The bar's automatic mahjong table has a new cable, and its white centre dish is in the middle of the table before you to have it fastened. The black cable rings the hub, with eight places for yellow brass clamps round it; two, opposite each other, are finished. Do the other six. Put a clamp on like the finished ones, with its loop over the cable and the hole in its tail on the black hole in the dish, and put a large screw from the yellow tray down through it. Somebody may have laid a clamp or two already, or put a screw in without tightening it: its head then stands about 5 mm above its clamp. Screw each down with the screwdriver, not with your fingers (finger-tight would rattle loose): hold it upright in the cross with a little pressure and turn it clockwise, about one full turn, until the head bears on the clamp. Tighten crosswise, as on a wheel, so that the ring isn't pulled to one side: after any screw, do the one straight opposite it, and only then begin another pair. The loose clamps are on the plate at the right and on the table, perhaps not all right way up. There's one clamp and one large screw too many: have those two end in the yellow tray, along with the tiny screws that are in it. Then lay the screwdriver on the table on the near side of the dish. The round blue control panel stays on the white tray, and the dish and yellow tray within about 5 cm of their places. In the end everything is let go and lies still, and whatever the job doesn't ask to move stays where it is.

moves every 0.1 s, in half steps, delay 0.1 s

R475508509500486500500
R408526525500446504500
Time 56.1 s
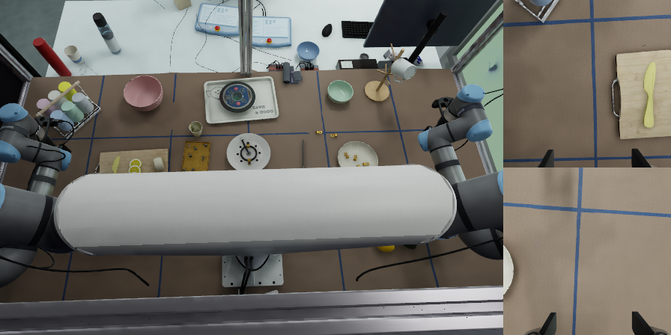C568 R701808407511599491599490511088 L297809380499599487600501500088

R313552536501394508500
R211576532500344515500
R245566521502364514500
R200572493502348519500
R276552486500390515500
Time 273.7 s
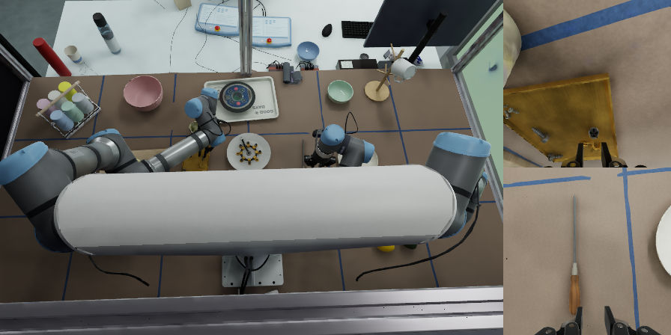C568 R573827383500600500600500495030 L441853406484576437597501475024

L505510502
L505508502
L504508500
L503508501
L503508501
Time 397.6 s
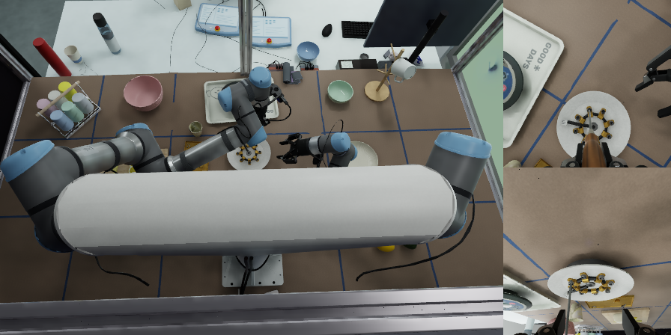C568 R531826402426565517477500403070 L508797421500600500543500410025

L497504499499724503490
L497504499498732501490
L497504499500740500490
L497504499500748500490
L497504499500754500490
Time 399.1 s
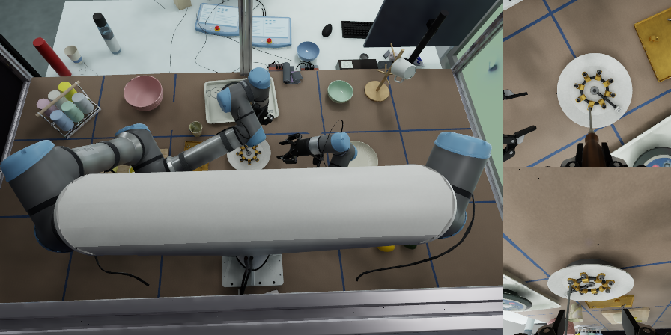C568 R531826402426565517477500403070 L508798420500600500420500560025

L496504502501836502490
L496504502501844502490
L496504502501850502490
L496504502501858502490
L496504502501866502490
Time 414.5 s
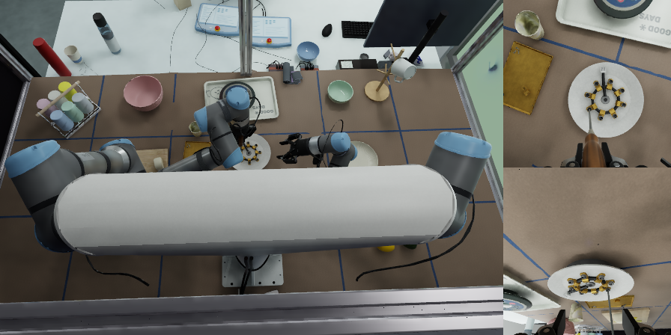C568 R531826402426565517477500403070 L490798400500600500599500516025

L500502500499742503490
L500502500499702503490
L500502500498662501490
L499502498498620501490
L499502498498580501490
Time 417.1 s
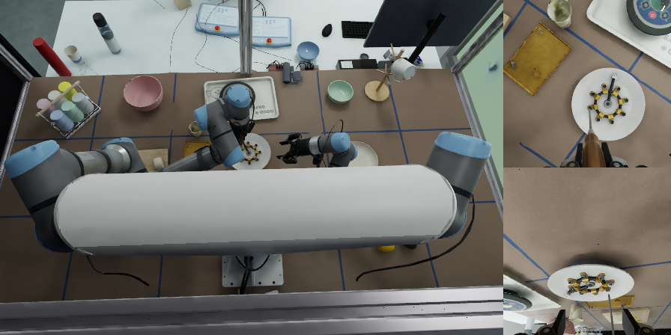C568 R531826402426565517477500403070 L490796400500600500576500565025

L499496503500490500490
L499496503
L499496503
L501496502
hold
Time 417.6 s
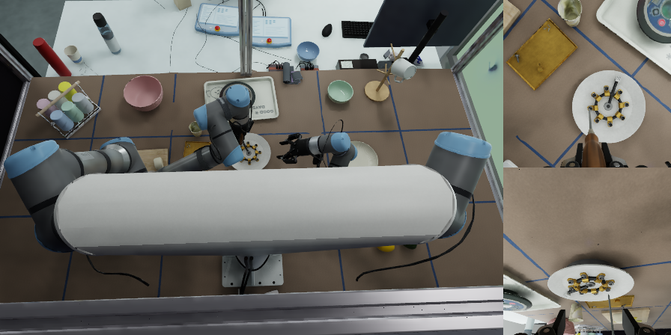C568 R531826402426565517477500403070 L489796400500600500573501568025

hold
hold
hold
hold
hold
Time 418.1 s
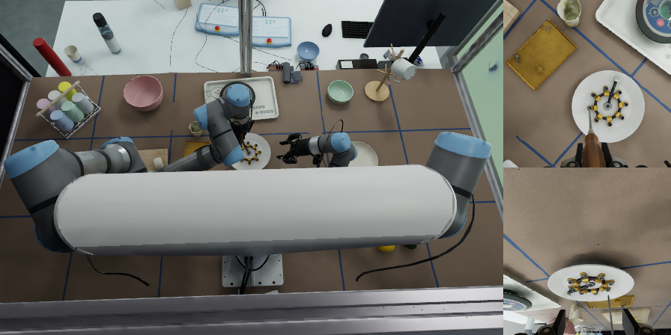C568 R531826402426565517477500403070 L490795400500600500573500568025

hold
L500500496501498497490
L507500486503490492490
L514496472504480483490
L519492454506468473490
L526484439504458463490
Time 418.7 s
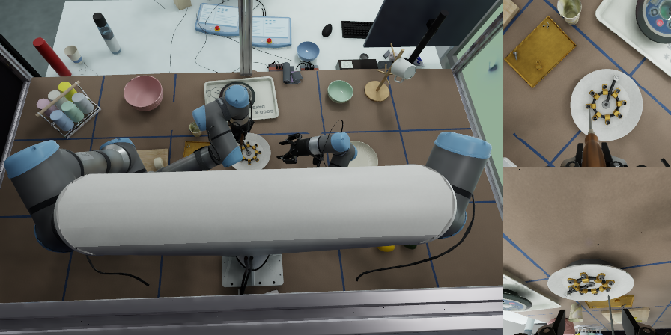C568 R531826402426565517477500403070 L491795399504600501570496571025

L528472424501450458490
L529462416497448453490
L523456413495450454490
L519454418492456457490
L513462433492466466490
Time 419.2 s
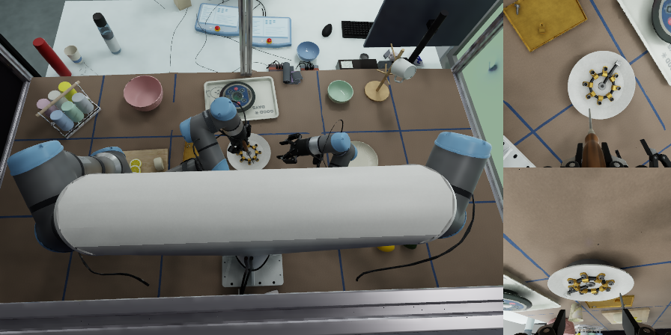C568 R531826402426565517477500403070 L495790388525597505547483586025

L506472454495478478490
L503484472496486486490
L502492484497494493490
L500496491
L499498494
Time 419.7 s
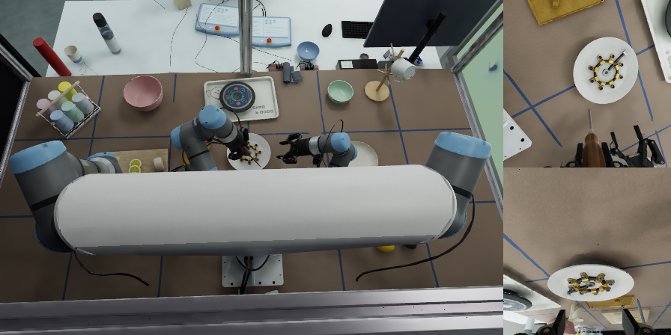C568 R531826402426565517477500403070 L496786382534594506537481591025

L500500496
hold
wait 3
L502504499500498500490
L507514497500496496490
L515530494499490492490
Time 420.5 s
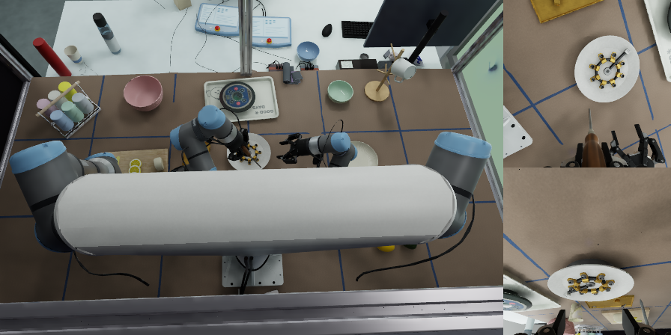C568 R531826402426565517477500403070 L496787381535594505537481591025

L524548490496484486490
L530568483491480480490
L535582474489474474490
L535594465485470470490
L531600456481468467490
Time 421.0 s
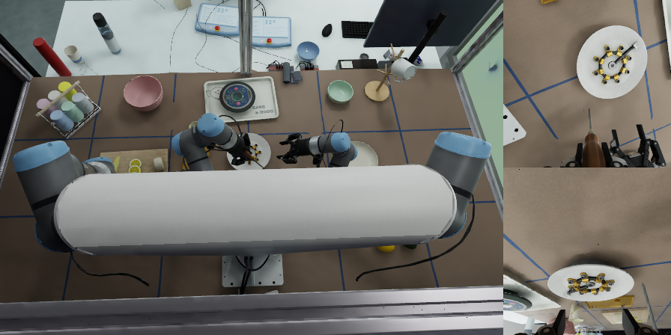C568 R531826402426565517477500403070 L500795379543590506526481595025

L524602446478466464490
L517600438475468463490
L508594433473468464490
L500584435472472466490
L493572438474474470490
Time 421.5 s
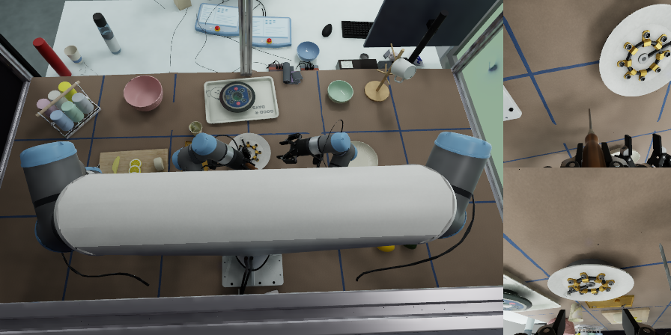C568 R531826402426565517477500403070 L504811369560580504505491599025

L489558446478480475490
L489542459484484483490
L493528473489490490490
L494518485493494494490
L498510494
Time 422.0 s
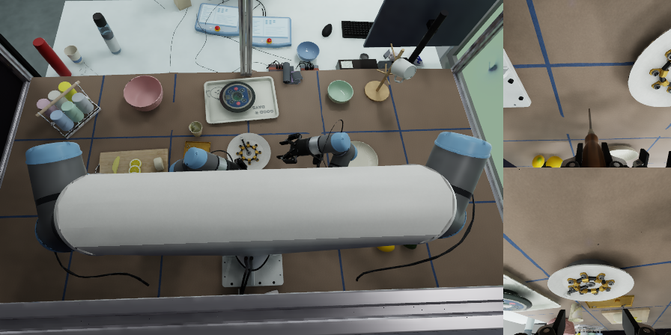C568 R531826402426565517477500403070 L502816363567575502497500600025

L499506498
L500504500
hold
hold
hold
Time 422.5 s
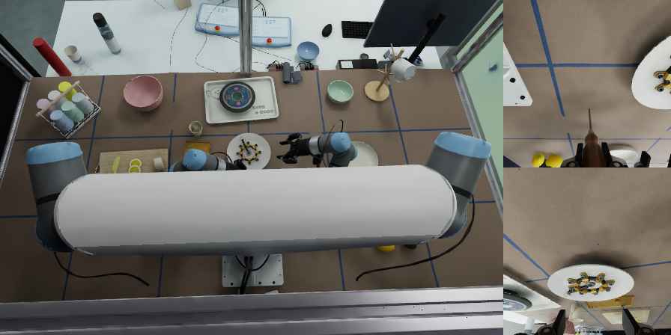C568 R531826402426565517477500403070 L502817363567574502497500600025

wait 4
L494508501
L487518499
L478528501
L474536500
L474536500
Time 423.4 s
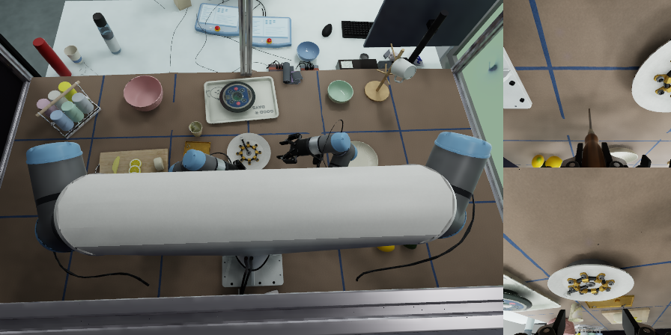C568 R531826402426565517477500403070 L501819363567574502497500600025

L473536499
L473538499
L471540499
L471540499
L473538499
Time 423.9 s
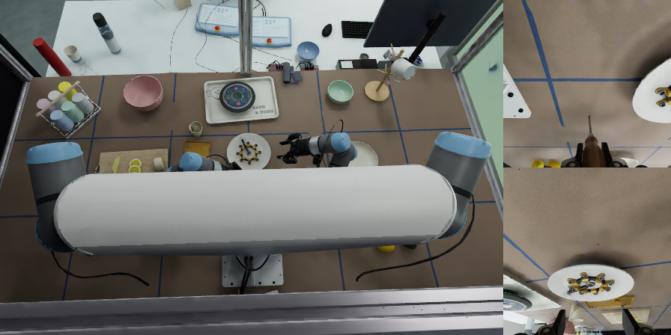C568 R531826402426565517477500403070 L496825363567574502497500600025

L471538499
L471538499
L471540498
L469540498
L469540498
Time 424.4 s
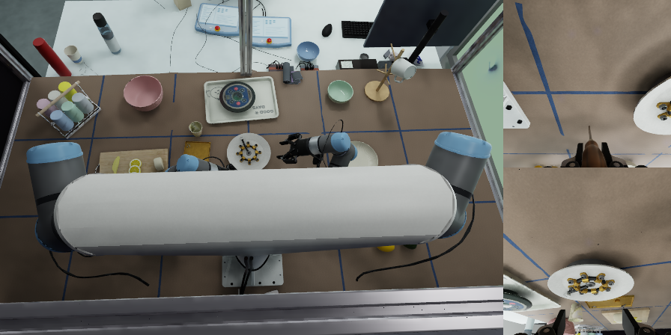C568 R531826402426565517477500403070 L492831363567574502497500600025

L469540498
L469540498
L473534499
L476536500
L476538500
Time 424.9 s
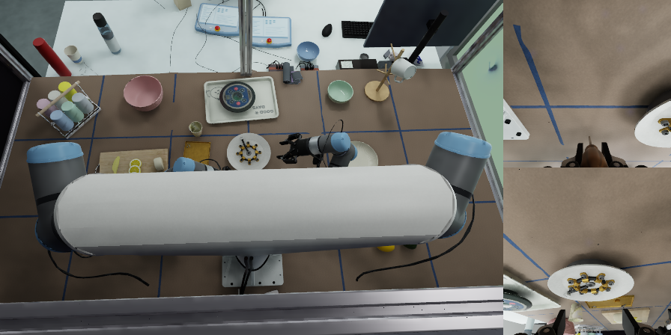C568 R531826402426565517477500403070 L489836363567574502497500600025

L476542500
L476544500
L476544500
L478544499
L478544499
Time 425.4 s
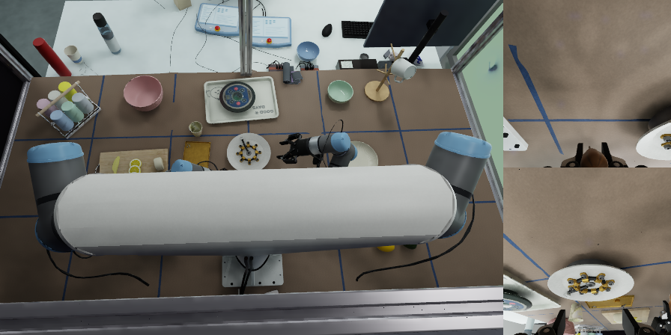C568 R531826402426565517477500403070 L485842363567574502497500600025

L480538500
L482536499
L485534500
L487532499
L488530498
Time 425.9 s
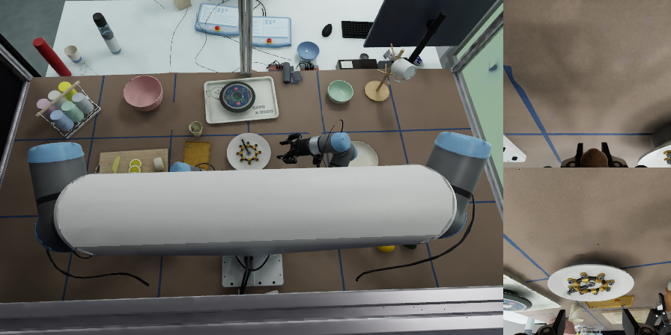C568 R531826402426565517477500403070 L483848363567574502497500600025

L491528500
L493524499
L494522501
L496520500
L496518500
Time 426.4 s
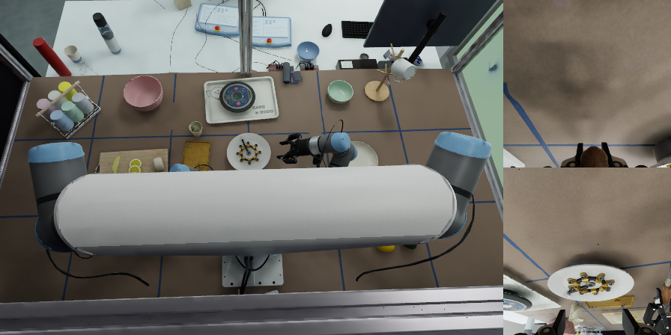C568 R531826402426565517477500403070 L481852362567574502497500600025

L496516500
L496514500
L497512499
L498510501
L498510501
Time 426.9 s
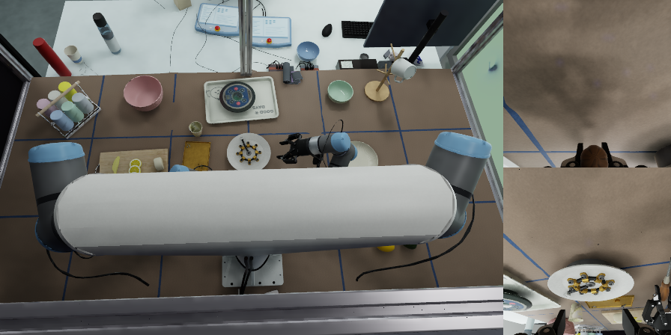C568 R531826402426565517477500403070 L481854362567574502497500600025

L498508501
L498508501
L498508501
L498508501
L498508501
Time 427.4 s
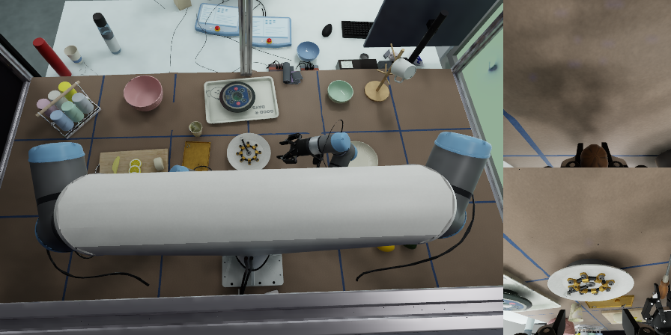C568 R531826402426565517477500403070 L480855362567574502497500600025

L498508501
L499508498
L499508498
L499508498
L500506500
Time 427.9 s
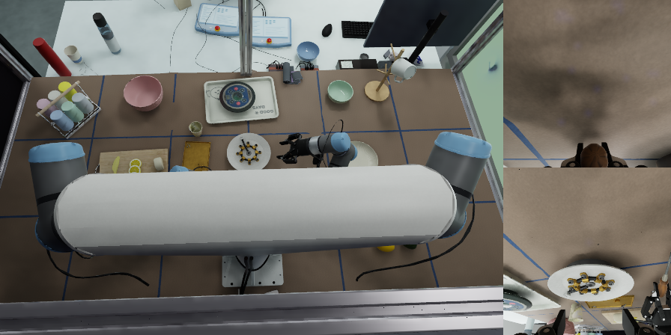C568 R531826402426565517477500403070 L480857362567574502497500600025

L500504500
hold
hold
hold
hold
L500500500500500500525
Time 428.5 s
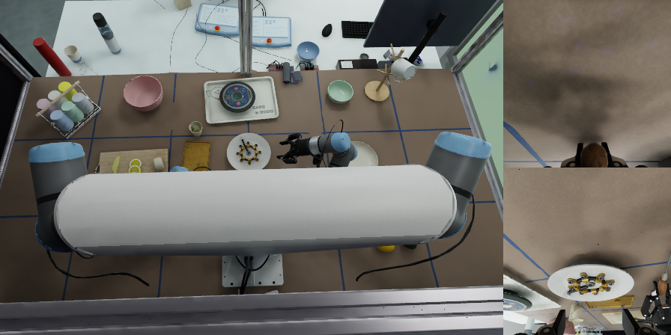C568 R531826402426565517477500403070 L480857362567574502497500600025

L500500500500500500525
L500500500500500500525
L500500500500500500525
L500498500500500500522
hold
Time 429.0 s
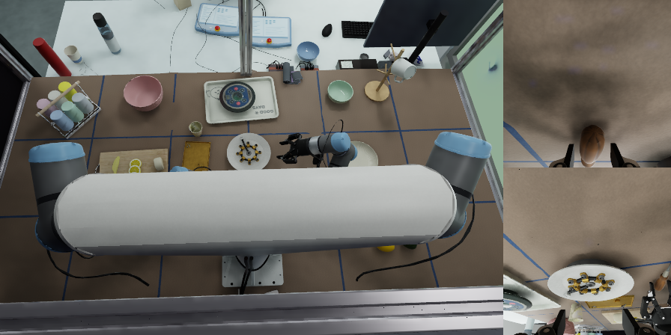C568 R531826402426565517477500403070 L480857362567574502497500600049

hold
hold
L500454500
L500410500
L498368501
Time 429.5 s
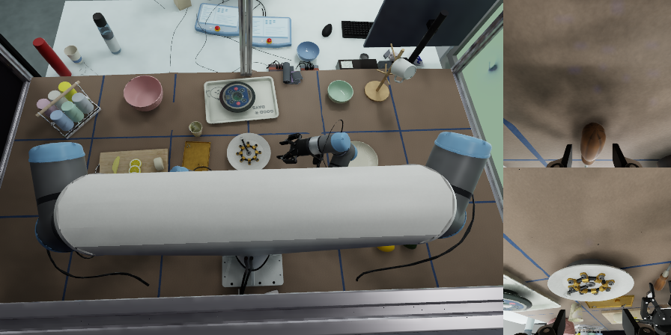C568 R531826402426565517477500403070 L480855362567574502497500600050

L496342502
L496372502
L496408502
L496448502
L496474502
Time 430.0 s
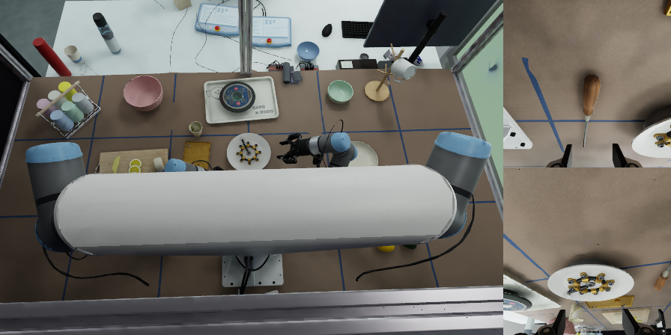C568 R531826402426565517477500403070 L480836362567574502497500600050

L498488501
L498494501
hold
hold
hold
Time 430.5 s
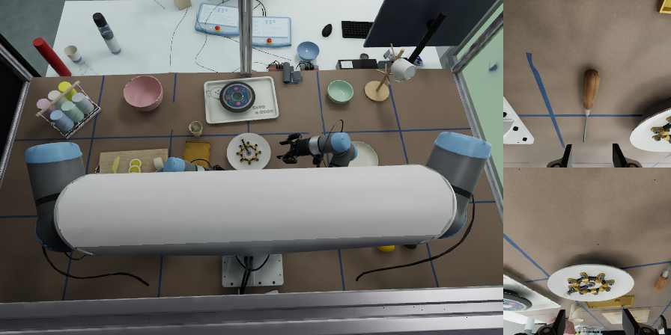C568 R531826402426565517477500403070 L480834362567574502497500600050

hold
hold
hold
hold
hold
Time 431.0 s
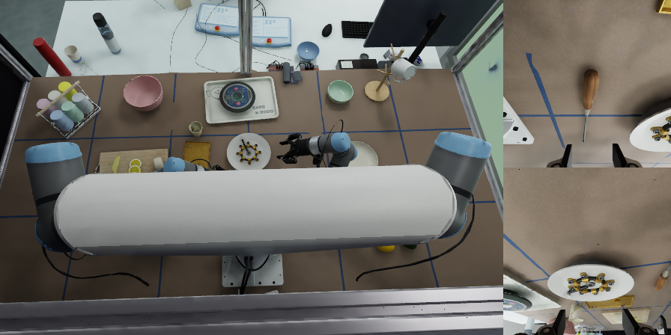C568 R531826402426565517477500403070 L480834362567574502497500600050

hold
hold
hold
hold
hold
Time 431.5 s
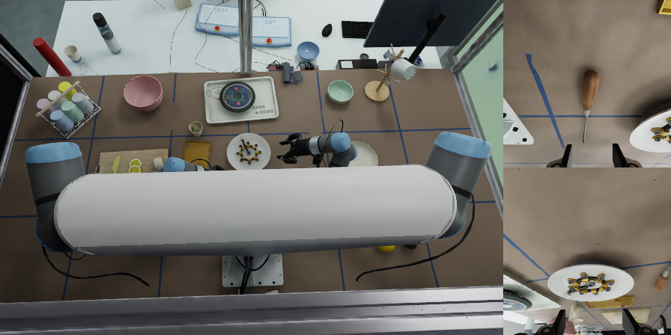C568 R531826402426565517477500403070 L480835362567574502497500600050

hold
hold
hold
hold
hold
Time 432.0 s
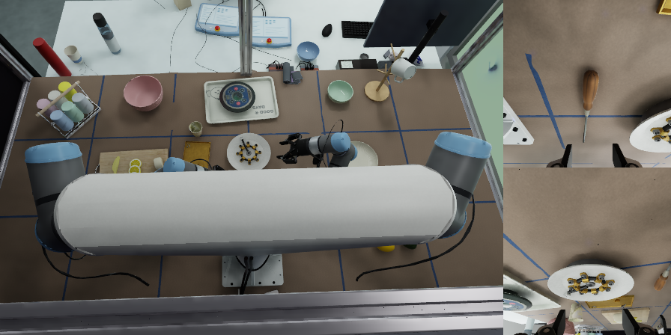C568 R531826402426565517477500403070 L480835362567574502497500600050

done
